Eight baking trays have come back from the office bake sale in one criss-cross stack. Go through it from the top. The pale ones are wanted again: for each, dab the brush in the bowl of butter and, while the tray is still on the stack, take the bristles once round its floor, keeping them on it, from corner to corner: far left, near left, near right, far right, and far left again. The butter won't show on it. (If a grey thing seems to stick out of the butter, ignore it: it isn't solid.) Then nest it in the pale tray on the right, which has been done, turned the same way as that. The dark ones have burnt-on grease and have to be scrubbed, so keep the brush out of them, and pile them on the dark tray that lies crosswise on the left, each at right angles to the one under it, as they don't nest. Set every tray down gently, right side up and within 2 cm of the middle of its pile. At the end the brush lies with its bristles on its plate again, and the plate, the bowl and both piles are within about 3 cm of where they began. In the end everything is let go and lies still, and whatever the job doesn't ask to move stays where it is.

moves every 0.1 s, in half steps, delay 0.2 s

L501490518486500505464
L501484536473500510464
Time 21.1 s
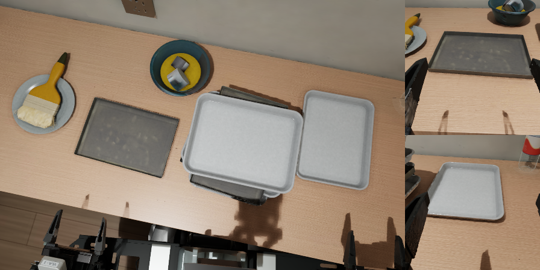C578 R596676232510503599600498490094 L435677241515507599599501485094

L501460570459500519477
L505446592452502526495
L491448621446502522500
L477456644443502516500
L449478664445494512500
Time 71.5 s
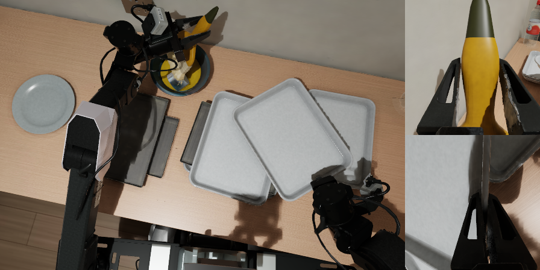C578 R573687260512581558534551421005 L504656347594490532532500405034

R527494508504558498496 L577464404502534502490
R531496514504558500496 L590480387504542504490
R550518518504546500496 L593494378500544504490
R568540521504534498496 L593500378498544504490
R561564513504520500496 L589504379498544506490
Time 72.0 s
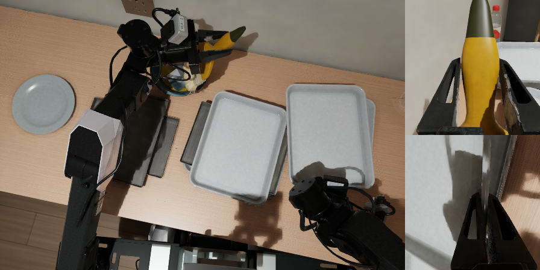C578 R581689261538580546493552415005 L520650326600493504504501400034

R545578507502508498496 L585508381498542506490
R524564500 L572516398500532504490
R514542501 L562526415500524502490
R504516506 L542530443498514500490
R503500508 L527532464498508500490
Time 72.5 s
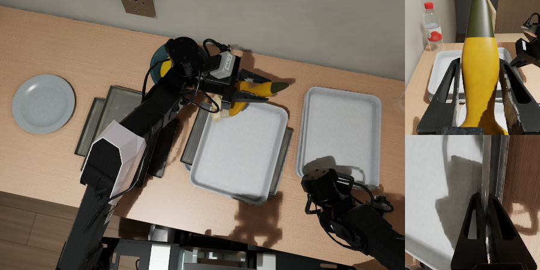C578 R590704261542580542487552416005 L539653301597497475475501403034

R503494508 L515522483
R503492508 L505512492
R503492508 L504506496
R502494506 L502502496
R502494506 L502502496
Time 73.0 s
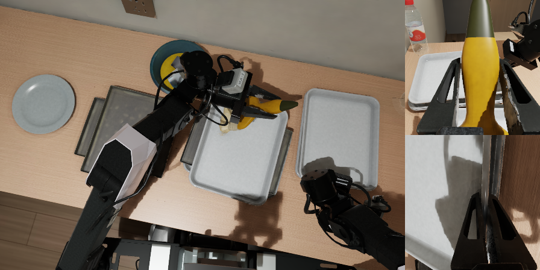C578 R590705261542580542487552415005 L542658297596496471471500404034

R500494504 L502502496
R500496502 L502500496
hold
hold
hold
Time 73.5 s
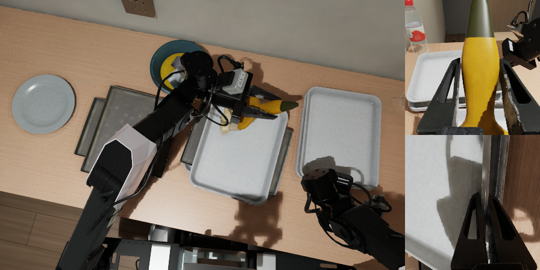C578 R591705262543579543487553416005 L542657297596496471471500404034

hold
R498510502496500502496 L496510504500490500490
R498522504492502503496 L495522510502480500490
R498526504490502501496 L490530505500486500490
R500524504492502501496 L490532497
R500512502494500502514 L492522499
R500498502498500502511 L494512502
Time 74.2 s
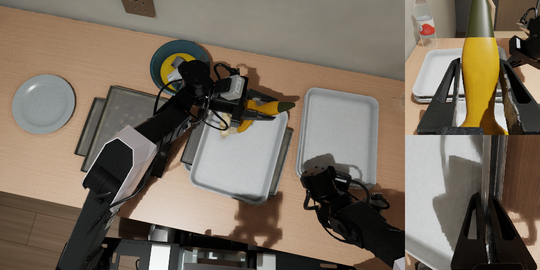C578 R590708263542582539485549414005 L541663297598496479479500402034

R500494498498500500520 L491504489
R499494492498500500513 L488500473500500500490
R497492488498498500508 L484498451
R497490484 L481494437
R494470480 L478496419
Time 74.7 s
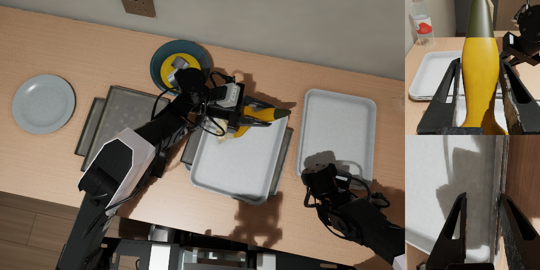C578 R591706263542582540483550415028 L539664293598496479479501402034

R496456474 L475494412
R498442480498484502500 L477496415
R503440486500472502500 L480498423
R512458495500456502500 L485502441
R518478505500442500500 L490506453498500500490
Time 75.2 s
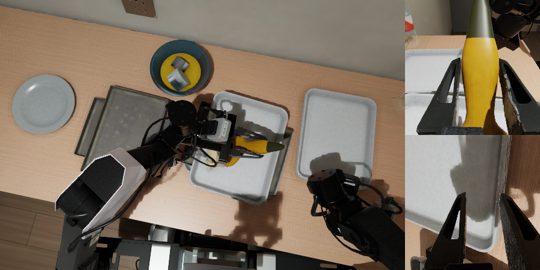C578 R590694260538581545492552415028 L534665274598496479479501402034

R527496506500440500500 L512510471
R529504506498440500500 L533512481498502504490
R531508508496440500500 L557514482
R531510510496440502500 L573514478
R533510511494442504500 L588516469
